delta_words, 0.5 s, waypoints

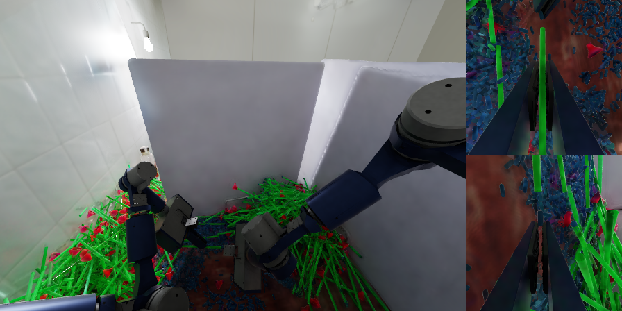R -7 544 323, -30 78 55, 6 -57 82, 3. L -112 523 326, 58 81 -7, 2 -10 -100, 5. Base. Camera 596, 0 49 87, 100 1 0

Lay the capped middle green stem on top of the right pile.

R right 0 tipaway 0 close 3 L right 4 away 1 close 5 B500500500
